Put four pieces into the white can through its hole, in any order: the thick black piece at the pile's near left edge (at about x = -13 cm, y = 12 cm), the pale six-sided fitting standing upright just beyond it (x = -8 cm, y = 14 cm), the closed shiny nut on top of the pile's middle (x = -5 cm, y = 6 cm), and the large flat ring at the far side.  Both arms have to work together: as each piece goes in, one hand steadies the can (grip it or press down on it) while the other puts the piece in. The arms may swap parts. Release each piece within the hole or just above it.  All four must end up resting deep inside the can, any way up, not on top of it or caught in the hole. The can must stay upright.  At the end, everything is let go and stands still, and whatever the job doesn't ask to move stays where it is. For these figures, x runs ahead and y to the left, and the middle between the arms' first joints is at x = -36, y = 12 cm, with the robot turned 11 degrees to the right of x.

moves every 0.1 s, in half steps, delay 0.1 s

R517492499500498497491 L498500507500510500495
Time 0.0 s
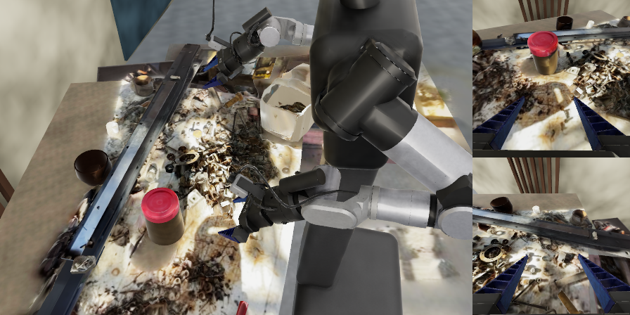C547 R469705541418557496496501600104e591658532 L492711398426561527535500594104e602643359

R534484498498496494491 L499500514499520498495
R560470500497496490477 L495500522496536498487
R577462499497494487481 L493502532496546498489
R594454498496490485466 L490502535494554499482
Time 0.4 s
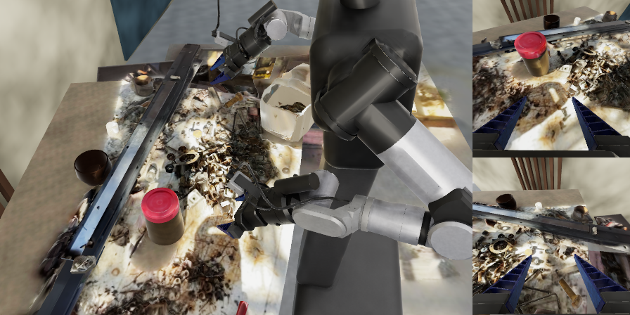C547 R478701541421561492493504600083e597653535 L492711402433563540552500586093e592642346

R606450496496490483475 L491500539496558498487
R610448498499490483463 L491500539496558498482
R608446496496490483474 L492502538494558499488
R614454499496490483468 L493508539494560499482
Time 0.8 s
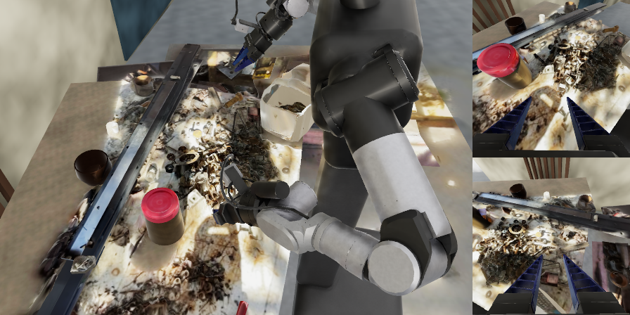C547 R499690539430570484486509599037e611639539 L491711410456565562582500558071e562634326

R615458501497490484480 L492510540492558499488
R617474500497494484480 L492516540486556499484
R617486500499494486489 L495520548485556497490
R608500499497494487500 L498530548477550498491
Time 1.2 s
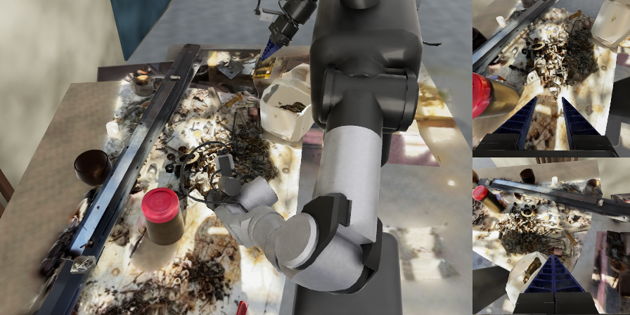C547 R523683538440576477481514597001e625627535 L491714419486570570598501519051e529626324

R596506503498498488500 L502538553472542500500
R579508502498500491500 L507536549474532500500
R568508501498498494500 L506532542477524501500
R548506502 L503528529482516500500
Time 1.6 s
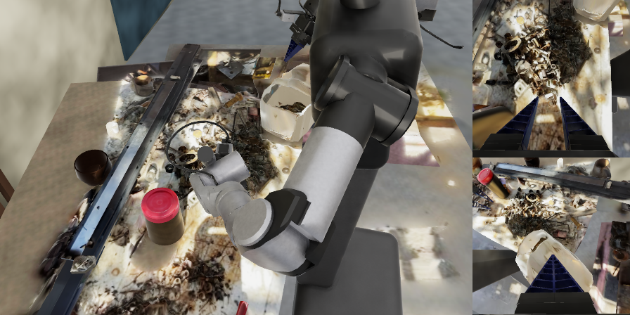C547 R541684537446580474478517596000e634622525 L492721428505582556600501491046e514634336

R535504502499500496500 L503518523487512500500
R518502500 L499510508493506501500
R507500502 L501502504
hold
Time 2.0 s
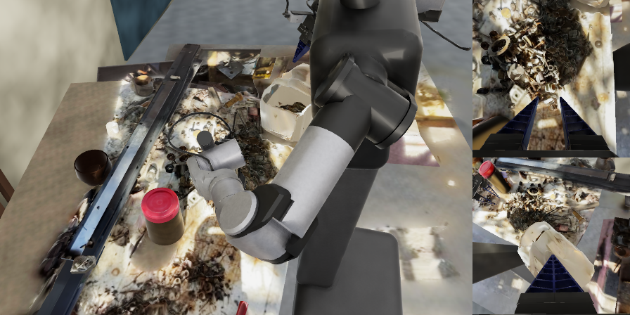C547 R547685538448581473478518596000e636621521 L493724432508586550599500483046e509638343

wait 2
R501516504500502500504 L504514507500508500500
R501532507 L504526515500516500500
R499542508 L504534517500516500500
R498542507 L501538517498512501500
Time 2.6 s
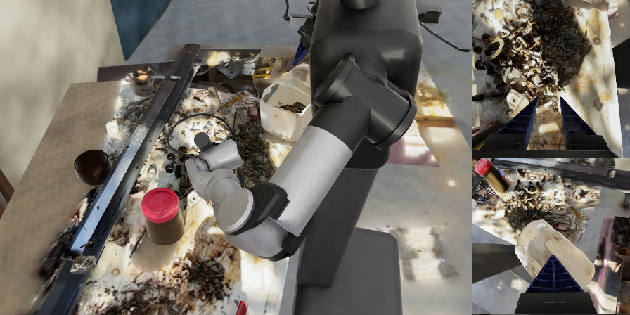C547 R547689539448581473478518596000e635622521 L493728434512586549597500476046e508640345

R498532504 L503534516499506498500
R498522501 L502528512
R500518500 L501522507
R502516499 L502518509
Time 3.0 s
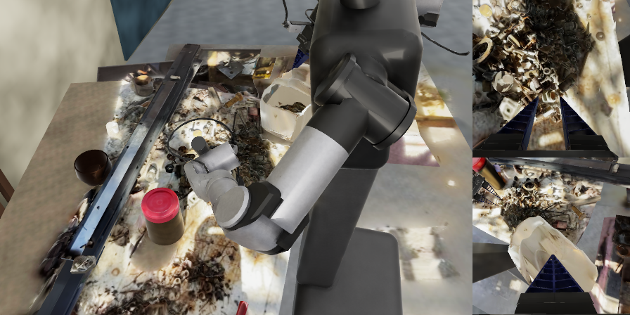C547 R547695539448581473478518596000e634625521 L494734437514587548596500472046e507644350

R502512499 L501512504500500500494
R502508499 L501504502501500502494
R502506499 L500502500501500502488
R502506499 L502500499500500500488
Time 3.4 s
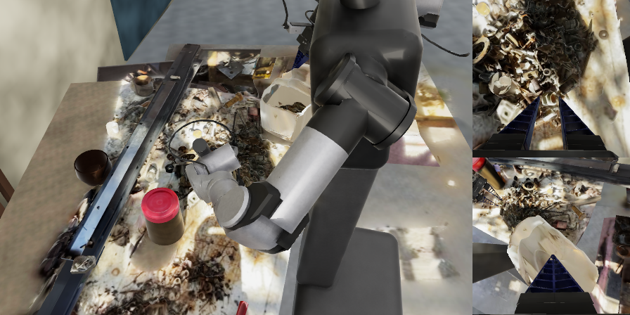C547 R547696539447581473478518596000e634625521 L494736438514587548596500472039e508646351

R502506499 L500500500500500500488
R502506499 L500500500500500500488
R502506499 L500500500500500500488
R502506499 L500500500500500500488
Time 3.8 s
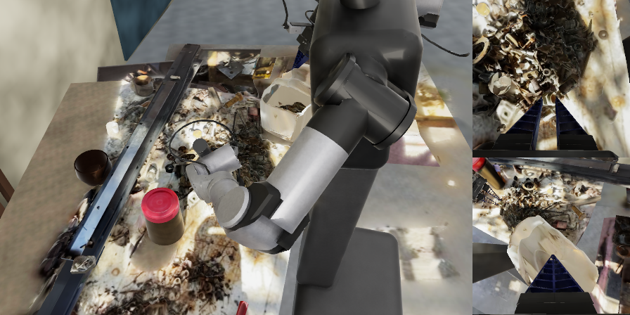C547 R547696539447581473478518596000e634625521 L494736438514587548596500472027e508646351

R502506499 L500500500500500500494
R502506499 L500500500500500500494
R502506499 L500500500500500500494
R502506499 L500500500500500500504
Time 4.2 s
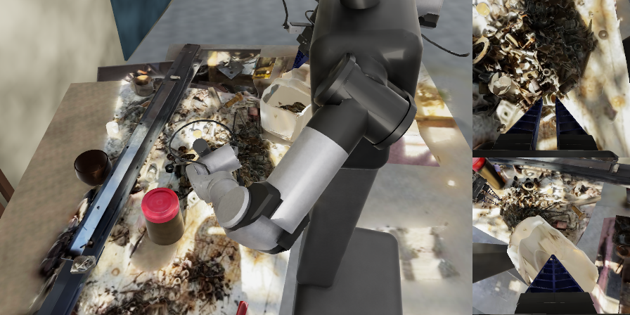C547 R547696539447581473478518596000e634625521 L494736438514587548596500472026e508645351

R502506499
R502506499
R502506499
R502506499
R502506499
R502506499
R502506499
R502506499
R502506499
R502506499
R502506499
R502506499 L500482500504500499500
R502506499 L500466500509498498500
R502504499 L499436506517498496500
R502504499 L505414512523498494500
R502504499 L524410542522496495500
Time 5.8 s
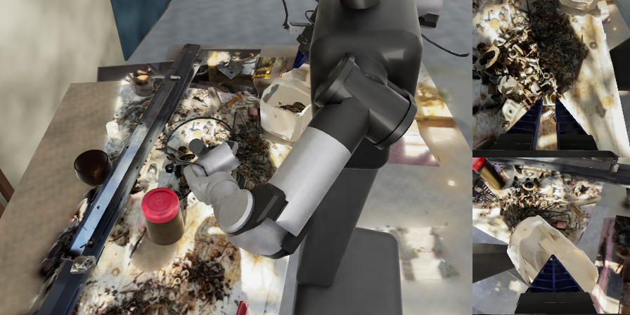C547 R547696539447581473478518596000e634625521 L495727438516582555596499473026e509643347

R502504499 L551418572520496496500
R502504499 L575432594519500495500
R502504499 L579446598515500496500
R502504499 L580452600513502497500
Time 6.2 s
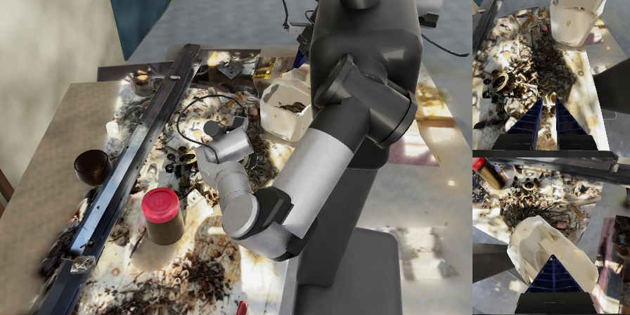C547 R547696539447581473478518596000e634625521 L505712453517574566597500476026e510644347

R502504499 L582452599516502497500
R502504499 L582452599517500496500
R502504499 L583452597518498493500
R502504499 L577458602518498493500
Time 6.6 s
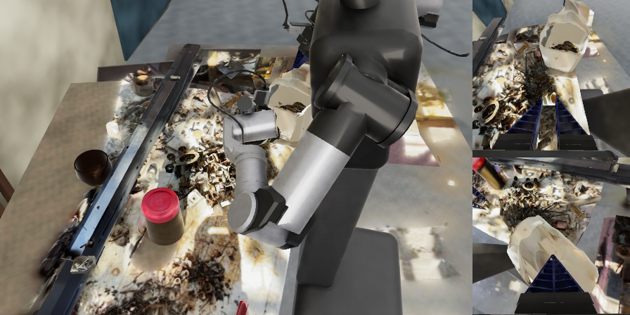C547 R547696539447581473478518596000e634625521 L521702473518566573597500476026e513655358

R502504499 L574464605519500495500
R502506499 L562484612519500495500
R502506499 L552502616518498493500
R502506499 L535520608515498496500
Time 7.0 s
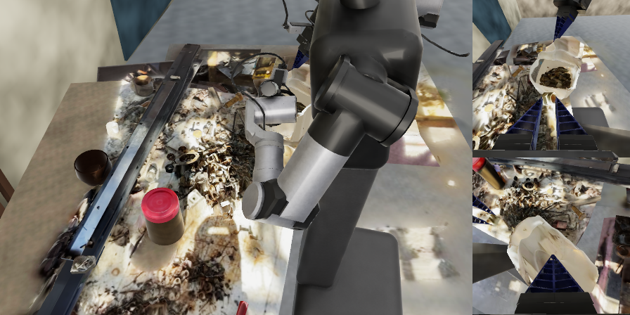C547 R547696539447581473478518596000e634625521 L534697496519554582597500477026e521665375

R502506499 L526530598512498495500
R502506499 L514540574506498498500
R502506499 L512546555504498499500e497498547
R503506500 L507540536e487492531
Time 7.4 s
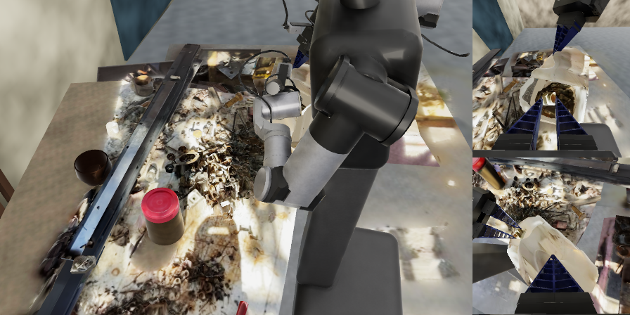C547 R547696539447581473478518596000e634625521 L539702514519547586598500478026e526669389

R503506500 L505532522
R502506499 L502514512500500500515
R502506499 L501504504500500500515
R503506500 L500498503500500500511
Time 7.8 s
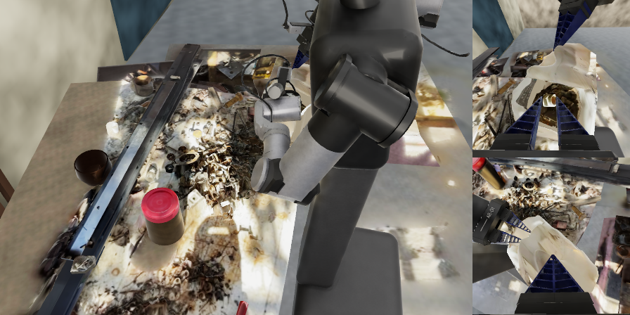C547 R547696539447581473478518596000e634625521 L540708518519547586598500479034e525668393

R503506500
R502506499
R502506499
R503506500
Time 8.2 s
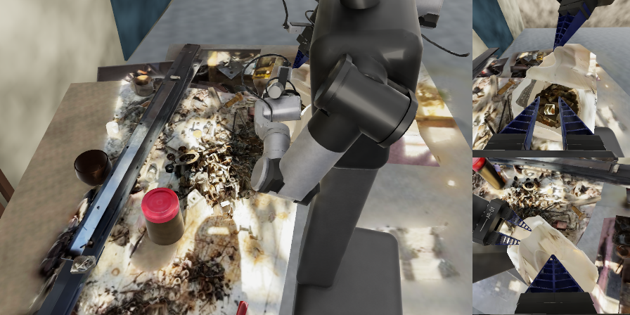C547 R547696539447581473478518596000e634625521 L540708519519547586598500478040e525668392

R503506500
R502506499
R502506499
R503506500
R503506500
R502506499
R502506499
R503506500
R503506500
R502506499
R502506499
R503506500
R503506500
R502504499 L499486486497500500500
R500500500 L494470471496498501500
R500498500 L479454447490494503500
R500498500 L471450428484492503500
L442474418475488505500e458480459
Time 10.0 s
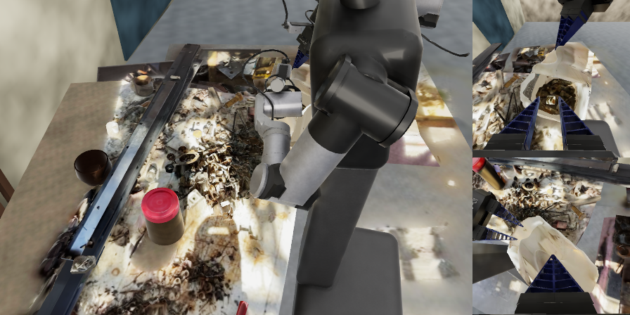C547 R547696539447581473479518596000e634625521 L537702510516554583598499481040e523667388

L422504412467486504500e448474468
L408522410461484506500
L407528413463482505500
L409532415463484505500
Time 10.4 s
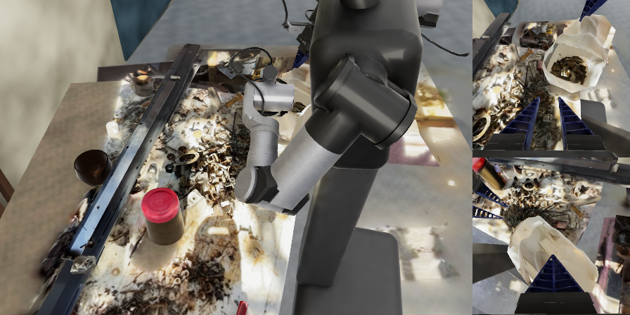C547 R547695539447581473479518596000e634625521 L521704492506573568600498493040e515663382

L406534412463484502500
L406534414463484499500
L405538413462482501500
L415540422467484501495
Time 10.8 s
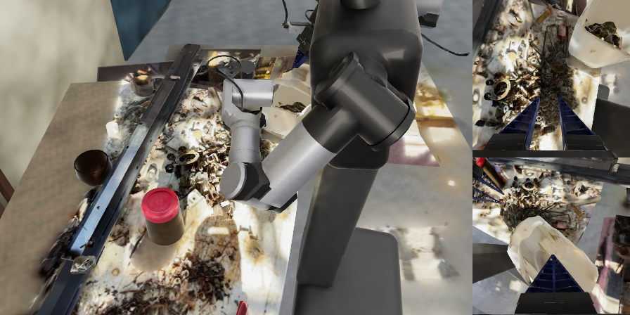C547 R547695539448581473479518596000e634625521 L503711473499589546600499505040e508658380

L427544428473488499495
L444546442480492498500
L456546453486494499500
L473536468492496499500
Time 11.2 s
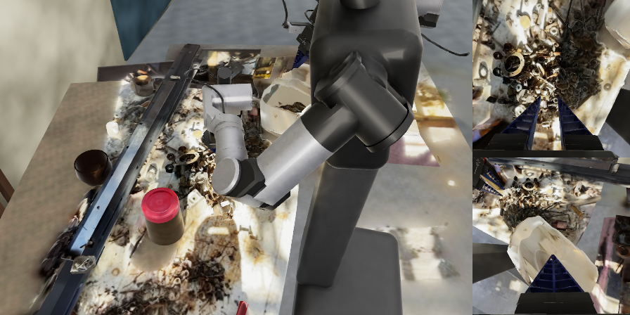C547 R547695539448581473479518596000e634625521 L489720460497596529599500513036e504654379

L481528474494496499500
L493516488
L498508494
hold
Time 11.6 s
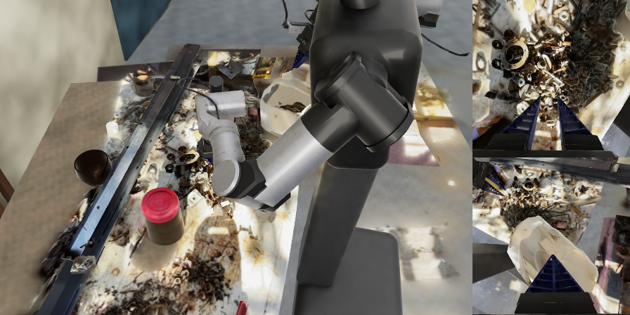C547 R547695539448581473479518596000e634625521 L486724456496597526599500515036e504654378

hold
L503516503
L501528504498498501500
L502538506
L502540509500496500500
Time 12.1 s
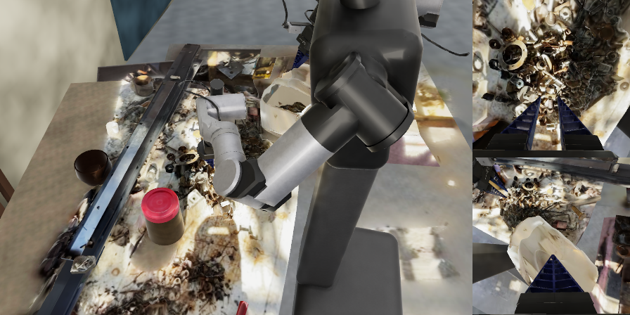C547 R547695539448581473479518596000e634625521 L486728457495597525599501516036e505655379

L501534504
L501528504
L500522503
L501520502
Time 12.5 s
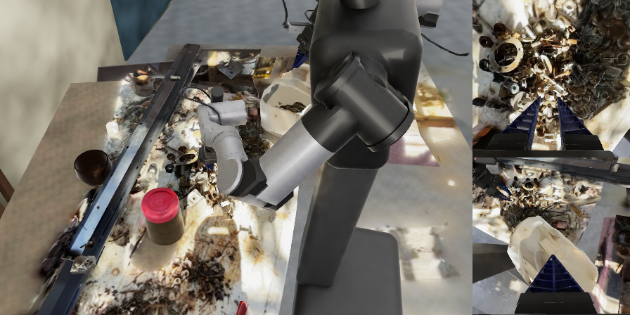C547 R547695539448581473479518596000e634625521 L486734458495597525598501517036e506657381

L501512502499500498494
L501504502500500500494
L500500500500500500488
L500500500500500500488
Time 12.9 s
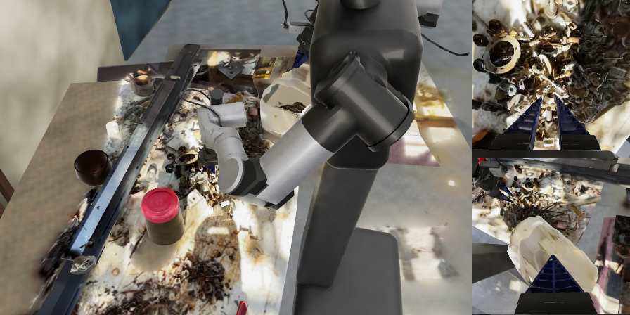C547 R547695539448581473479518596000e634625521 L486736459495597525598500517030e507657382

L500500500500500500488
L500500500500500500488
L500500500500500500489
L500500500500500500494
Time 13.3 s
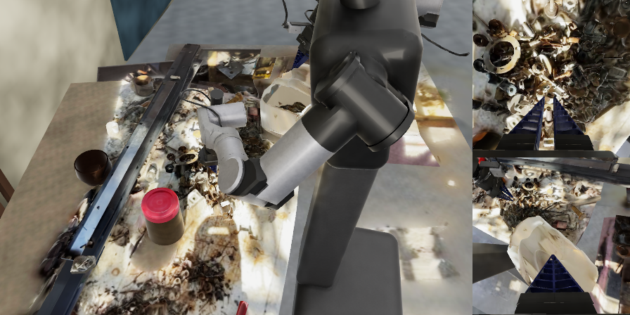C547 R547695539448581473479518596000e634625521 L486736459495597525598500517019e507657382

L500500500500500500494
L500500500500500500494
L500500500500500500504
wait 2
L500484500506504501500
R500504500 L500468500508506501500
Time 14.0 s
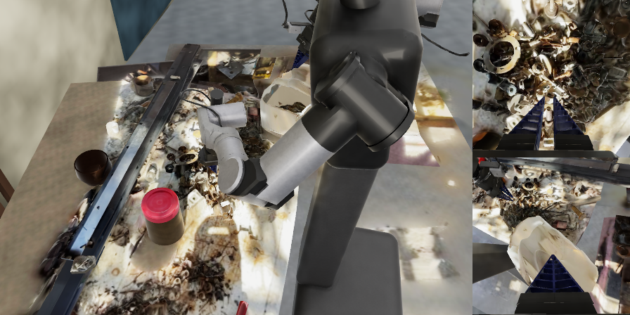C547 R547695539448581473479518596000e634625521 L486736459495597526599500517019e507657381

R502506499 L503440503517510502500
R502506499 L506418508525514502500
R502504499 L535412523531518503500
R502504499 L564414540533520502500
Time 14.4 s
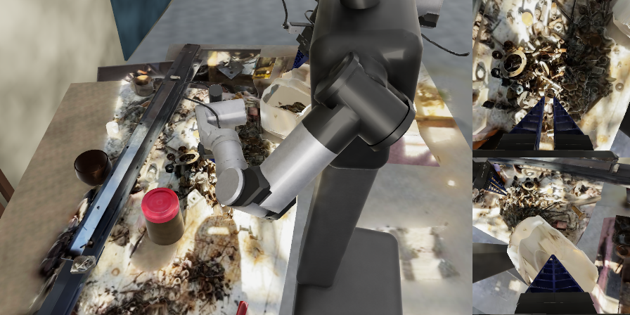C547 R547696539448581473478517596000e634625521 L487723460497592539600500509019e506655373

R502504499 L591430554528520500500
R502504499 L597444557527516501500
R502504499 L608450561527516498500e541532505
R502504499 L608452559526516497500e543532508
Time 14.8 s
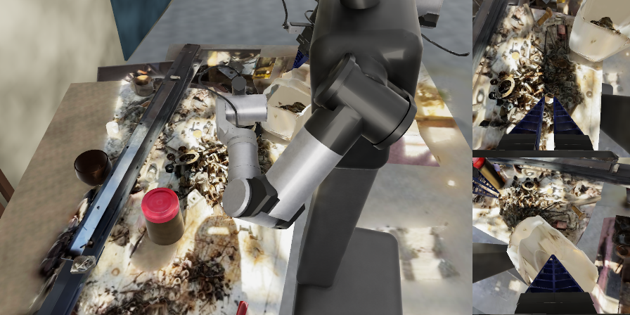C547 R547696539448581473478517596000e634625521 L505710470502582557600500496019e511657369

R503504500 L605450558527518495500
R503504500 L605452558527518495500
L600460568527518495500
L599466576529518494500
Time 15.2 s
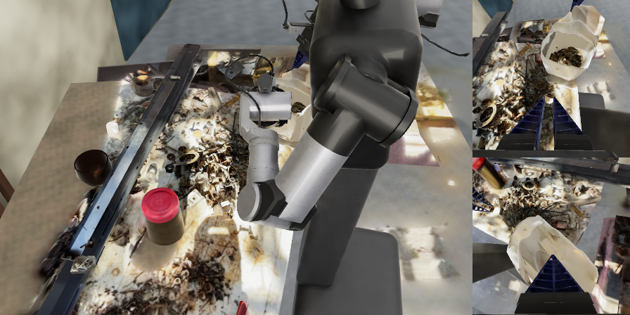C547 R547696539447581473478517596000e634625521 L526700483512570571599500483019e518663372

R502504499 L578488588528518493500
R503504500 L564506600525518492500
R503506500 L542524595521512493500
R503506500 L534530586516510494500
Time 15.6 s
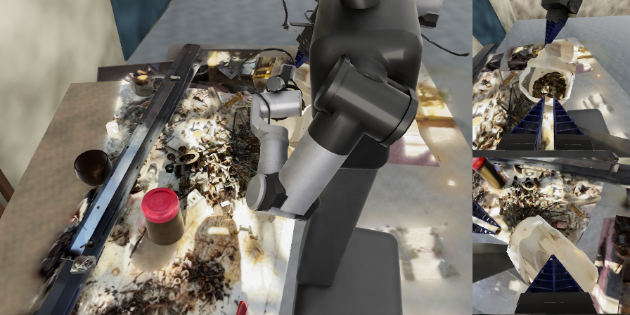C547 R547696539447581473478517596000e634625521 L542698502525553581596500471019e522667381

R503506500 L521542563509506498500
R503504500 L515542550
R503504500 L510540531
R503504500 L509528521e488492523
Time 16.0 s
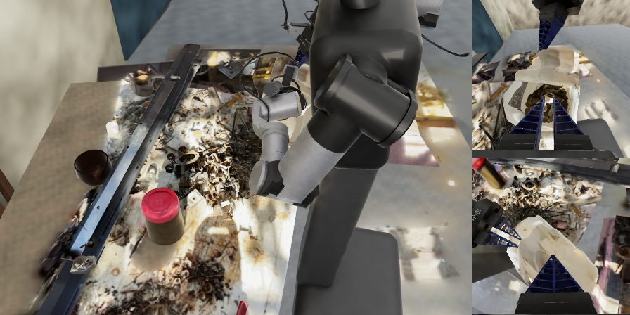C547 R547696539447581473478517596000e634626521 L546705515529547583594500467019e524667391

R503504500 L502516509500502500516e482492510
R503504500 L500504503501502502516
R503504500 L497500500500500500511
R503504500
